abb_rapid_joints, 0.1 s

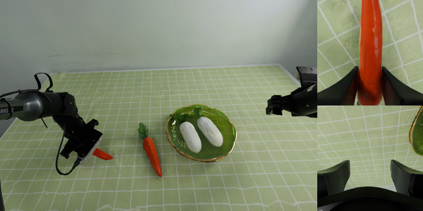R joints -11 77 -54 2 43 -2, 323 -343 168, 48 -7 -88, 14 99 0, 63. L joints -5 99 -54 -4 49 115, 290 277 34, 0 0 -100, -90 43 0, 30. Camera -2 16 535, 70 2 -71, -1 -100 -4
T_ROB_R: MoveAbsJ [-10.6,77.1,-54.3,1.7,42.8,-1.8], vmax, fine, tool0;
T_ROB_R: g_MoveTo 63.4;
T_ROB_L: MoveAbsJ [-5.2,99.3,-54.4,-3.6,48.7,115.5], vmax, fine, tool0;
T_ROB_L: g_MoveTo 29.5;

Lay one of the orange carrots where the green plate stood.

T_ROB_R: g_MoveTo 63.8;
T_ROB_L: MoveAbsJ [-4.8,98.6,-62.0,-3.1,56.5,105.4], vmax, fine, tool0;
T_ROB_L: g_MoveTo 0.0;
